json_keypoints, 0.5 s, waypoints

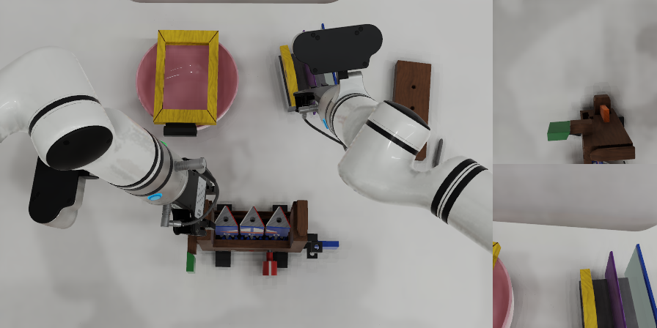R 513 -98 83, 50 8 -86, 17 -99 1, 10. L 326 54 176, -2 -28 -96, 100 -8 0, 36. Camera 165 5 950, 27 0 -96, 0 -100 0
{"right": {"points": [453.2, -106.8, 186.3, 510.9, -83.0, 82.8, 515.9, -112.3, 83.1]}, "left": {"points": [328.5, 87.0, 291.6, 353.4, 51.7, 176.2, 298.0, 56.2, 176.3]}}

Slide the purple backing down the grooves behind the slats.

{"right": {"points": [459.3, -105.2, 175.4, 516.9, -81.8, 71.8, 521.7, -110.2, 72.0]}, "left": {"points": [328.5, 85.5, 292.1, 353.4, 51.4, 176.4, 298.1, 55.9, 176.5]}}
